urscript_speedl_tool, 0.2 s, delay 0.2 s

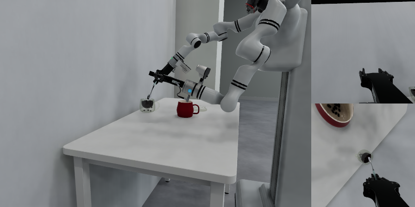R 1 125 1375, -68 72 13, -69 -57 -45, 10. L -2 58 971, -89 -30 35, 33 12 94, 62. Camera 307, 0 19 98, 100 0 0

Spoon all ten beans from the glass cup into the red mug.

speedl(in_tool([-0.005, -0.021, -0.015, 0.06, -0.02, 0.21]), a=5) # right
rq_move(255) # right
speedl(in_tool([0.000, 0.000, 0.000, 0.00, 0.00, 0.00]), a=5) # left
rq_move(0) # left
